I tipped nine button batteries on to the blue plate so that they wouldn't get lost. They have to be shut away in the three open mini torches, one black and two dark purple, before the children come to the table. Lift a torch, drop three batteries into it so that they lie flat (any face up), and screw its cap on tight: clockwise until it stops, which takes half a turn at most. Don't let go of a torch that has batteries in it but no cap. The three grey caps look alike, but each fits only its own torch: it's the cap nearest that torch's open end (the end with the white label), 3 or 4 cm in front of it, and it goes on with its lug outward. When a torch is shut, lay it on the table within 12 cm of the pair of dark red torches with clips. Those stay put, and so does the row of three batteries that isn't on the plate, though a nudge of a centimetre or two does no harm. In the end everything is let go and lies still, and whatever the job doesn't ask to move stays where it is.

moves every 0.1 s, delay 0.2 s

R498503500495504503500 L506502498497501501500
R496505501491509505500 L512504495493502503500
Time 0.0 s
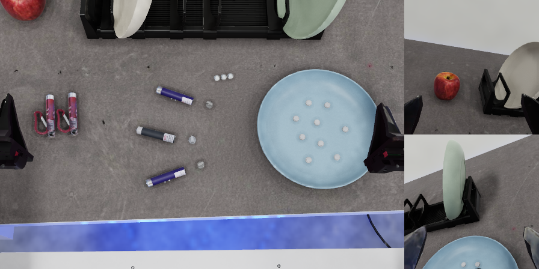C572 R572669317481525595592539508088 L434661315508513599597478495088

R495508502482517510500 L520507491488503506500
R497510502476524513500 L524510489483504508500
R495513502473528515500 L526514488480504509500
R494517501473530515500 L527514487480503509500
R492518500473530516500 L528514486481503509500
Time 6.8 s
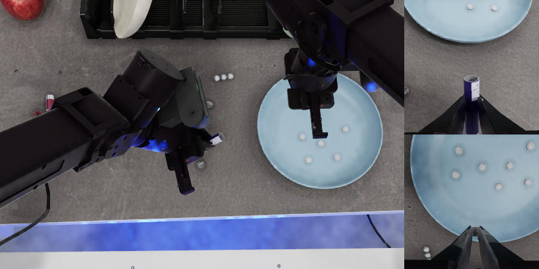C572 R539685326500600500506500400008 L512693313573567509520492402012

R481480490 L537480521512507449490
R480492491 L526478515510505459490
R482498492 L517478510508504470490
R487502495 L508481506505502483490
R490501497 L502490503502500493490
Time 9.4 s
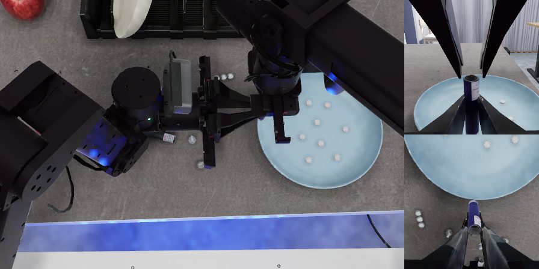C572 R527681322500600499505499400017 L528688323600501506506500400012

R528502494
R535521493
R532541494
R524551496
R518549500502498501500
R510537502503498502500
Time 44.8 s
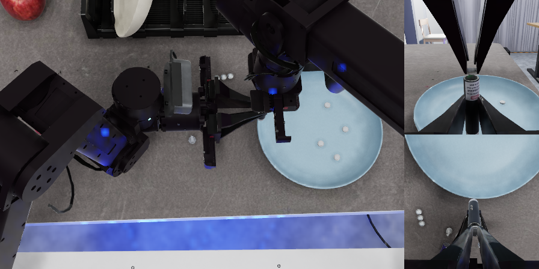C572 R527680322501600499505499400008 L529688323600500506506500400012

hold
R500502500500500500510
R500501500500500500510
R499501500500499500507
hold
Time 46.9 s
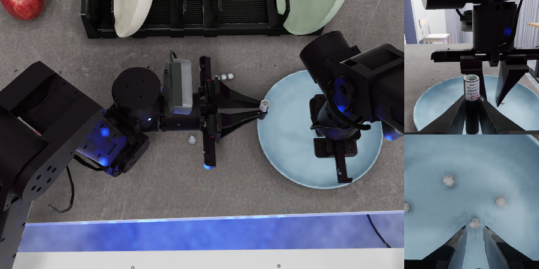C572 R552706316500600499506499400017 L529688322600501506506500400012

hold
R501505500
R501510500
R501509501
R500506502
R500503502500500500490
R501502501500500500490
R501501500500500500495
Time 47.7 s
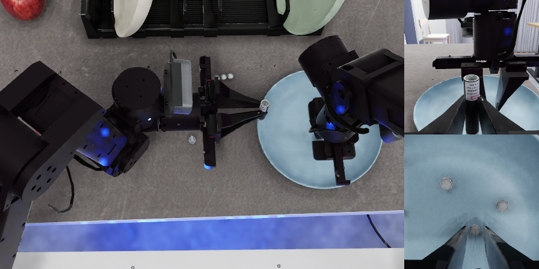C572 R552709316500600499506499400012 L529688322600501506506500400012

hold
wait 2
R498486501
R495471501
R490452503
R486443501
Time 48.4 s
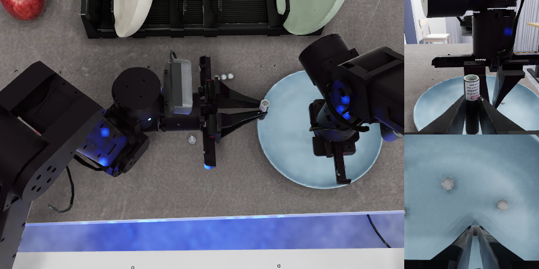C572 R552704317500600500506500400008 L529688322600501506506500400012

R477444503
R469449504
R460466506
R456480507
R465495506
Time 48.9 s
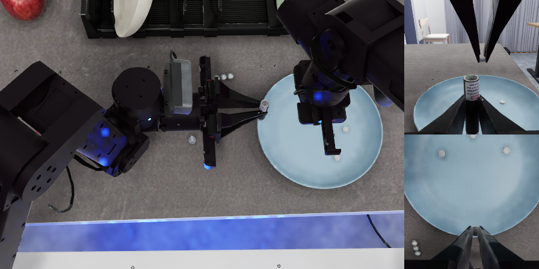C572 R538680321499600501507501400008 L529688322600501506506500400012

R476501505
R489502502
R497500501
hold
hold
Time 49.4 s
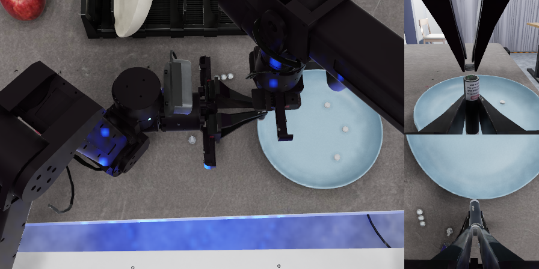C572 R527679323500600499506499400008 L529688322600501506506500400012

hold
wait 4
R499502499
R498505499
R498505499
R499504500
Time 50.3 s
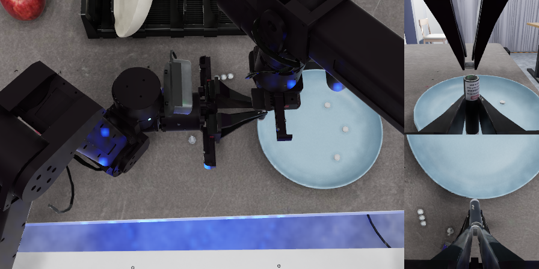C572 R527680322501600499506499400008 L529688322600501506506500400012

R500503500
R500502500
R500501501500500500511
R500500501500500500510
R500500501500500500507
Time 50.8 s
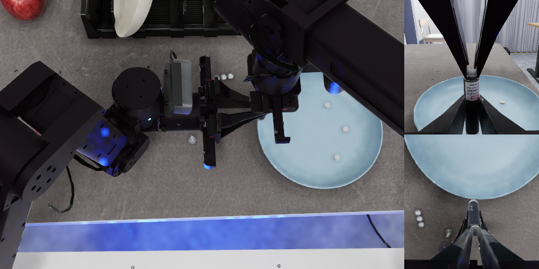C572 R527681322501600499506499400011 L529688322600501506506500400012

hold
hold
hold
R500494500
R500488500
R492491497500493500500 L483501501
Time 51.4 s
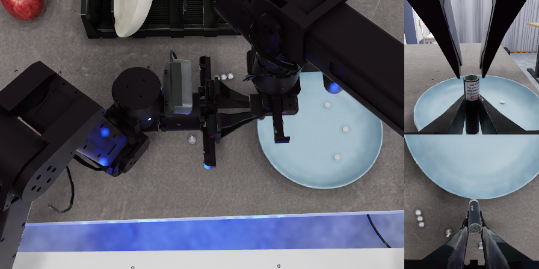C572 R526680323501600499506499400017 L529688322600501506506500400012

R484497495500485499500 L466501502500499501490
R471501492500472499500 L450499502500498501490
R463501491500462500500 L444497501501498502490
R461507490500456500500 L441498500501498502490
R462514490500455499500 L441499499501499502490
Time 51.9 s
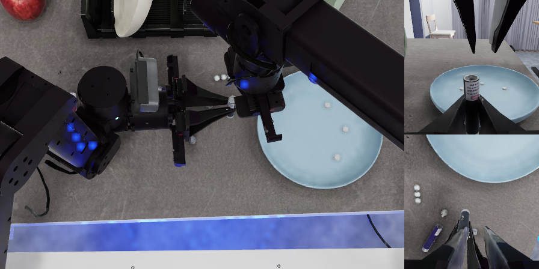C572 R516678320501600500535500406017 L511688324599503512512498401012

R471527493500455499500 L441501498501499503490
R478536496501454500500 L441501499501499503490
R486541499501454501500 L443502498500499503490
R489542501501454501500 L445502497499499503490
R490536501502454502500 L458502496
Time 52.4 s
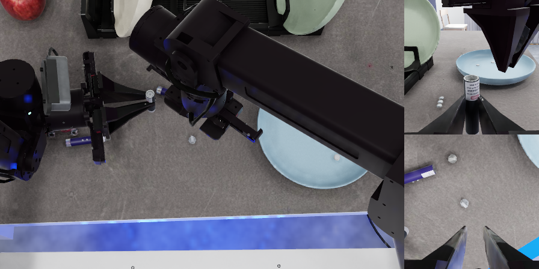C572 R505691316502600499587498451017 L481687325598507519519500402012

R490531501502454502500 L471503494499501500490
R492521502501464502500 L487503492
R494516501501474502500 L496500493
R496509500501486501500 L501498495
R496504500501494501500 L501497497
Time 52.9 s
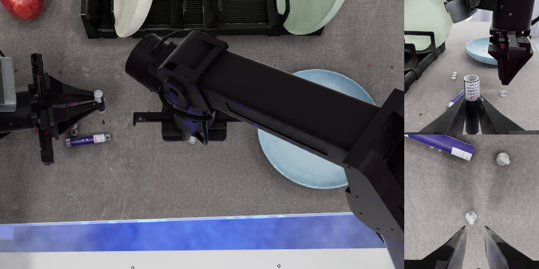C572 R502704316500600500600500509017 L468689324597510520520499402012

R497501500 L501497498
R497501501 L501497498
R498501501 L501498498
R498501501
R498501501
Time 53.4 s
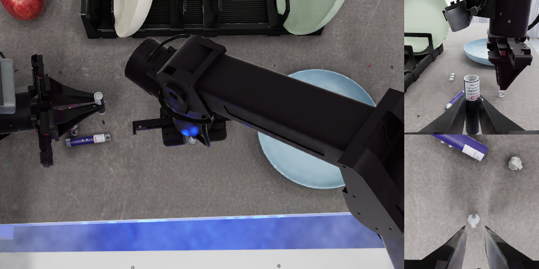C572 R502705316500600500599500513017 L468688324598509519519499402012

hold
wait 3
R500503501
R500507502499501500500
R501509501
R501509500
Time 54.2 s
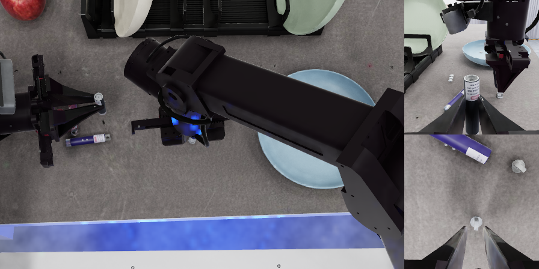C572 R501706316500600501599500514017 L469688324598509519519500402012

R500505500
R500503500
hold
hold
hold
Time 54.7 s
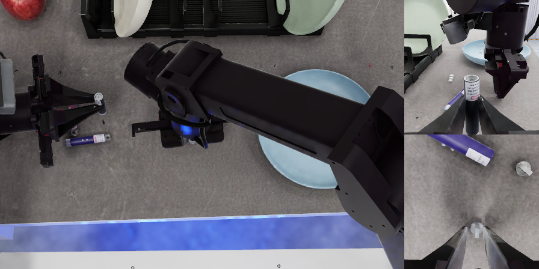C572 R501709316500600501599500514017 L469688324598509519519500402012

hold
R500500500500500501483
R500500500500500501483
R500499500500500500494
hold
hold
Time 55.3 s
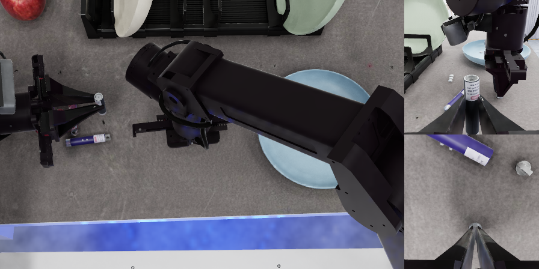C572 R501709316499600500599501513003 L469688324598509519519500402012

hold
R502482501500490500497 L517500499
R504464502500481500497 L534500499500502500490
R506444502501462500498 L549497503501501499490
R509436500500448499498 L554496505500500498490
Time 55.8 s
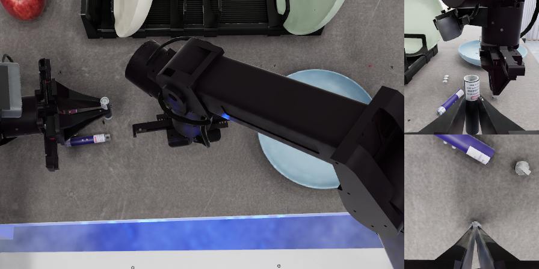C572 R502703317499600500597501524003 L475689322599508515515499401012

R522438500500440497498 L558495503500500497490
R533444502500437497498 L559496504500500497490
R549469506500437497498 L559498503500499497490
R558490509500437498498 L558499503500499497490
R547502508500450498498 L556499503500499497490
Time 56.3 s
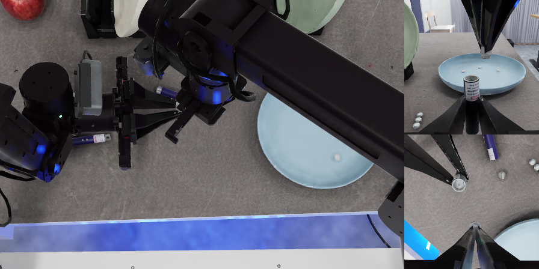C572 R513676320498600501544500590003 L504688322600504508508500400012

R531503507501463500497 L555500503500500497490
R511502502500479501497 L542501504
R502500500500491502497 L530501504499498499490
R498500499500497502497 L514502506499497500490
R497500499 L505503505499497500490
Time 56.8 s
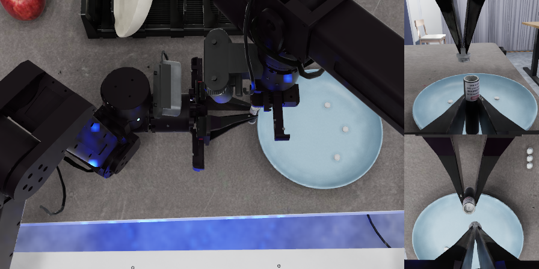C572 R528676323501600501495499600003 L527687321600500504504501400012

R497501499 L500503505499497500490
R498501499 L499502505
R498501498 L499501505
R498500498 L500501505
L500500504
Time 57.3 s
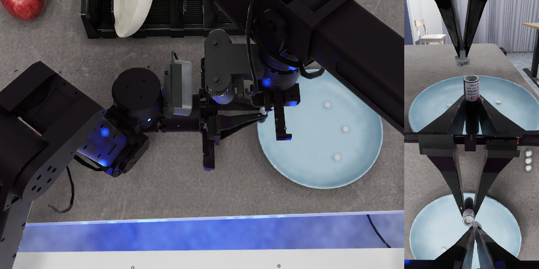C572 R528676323499600501494499600003 L529688321600500505505500400012

L499500503
hold
hold
hold
hold
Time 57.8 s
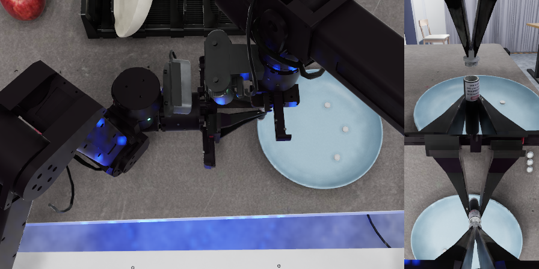C572 R527676323499600501494499600003 L528688323600500506506500400012

R501504500
R502507501
R502507501
R501505501
R500505501
R500506501
R500506500
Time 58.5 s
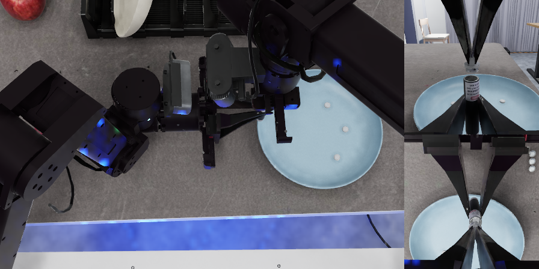C572 R528679323499600501495499600003 L528688323600500506506500400012

R500506500
R500506500
R500504500499524500497
R500503500499547500497 L501498500
R500503500498562501498 L501498500
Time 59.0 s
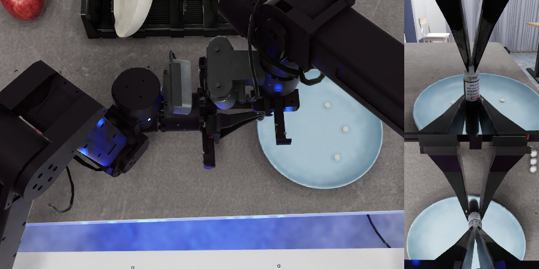C572 R528680323499600501502499600003 L528689323600501506506499400012

R500502500499566501497 L500498500
R499502501499568501497 L500498500
R499502502500570501497 L500498502
R499502502500570501497 L500499502
R500501502499569501498
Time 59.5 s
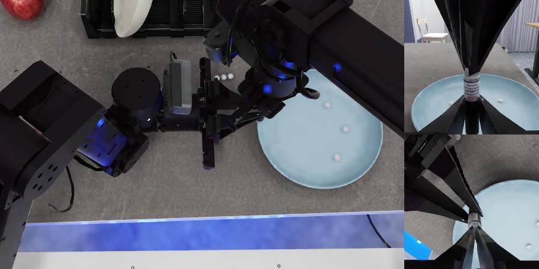C572 R528681322499600500583500555003 L528688322600500506506499400012

R501502501499568501497
R500502501499568500497
R501502501499544500497
R502502501500520499497
R501502502500507499497
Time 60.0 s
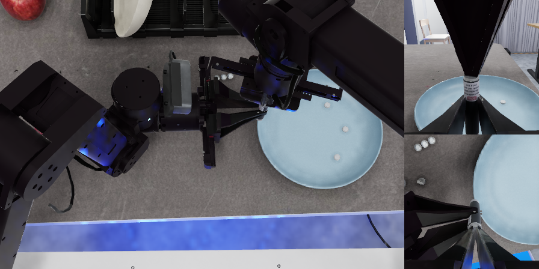C572 R527681322499600500593502464003 L528688322600500506506500400012

R501501502501505499497
R502501502501504499497
R502502503501504499497
R501501502501503499497
R501501502
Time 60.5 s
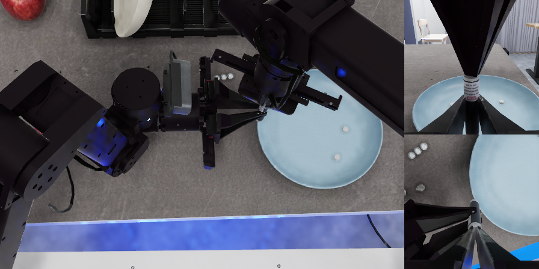C572 R527681321498600500592501460003 L528688322600500506506499400012

R501501502
R501501502
R501501502
hold
hold
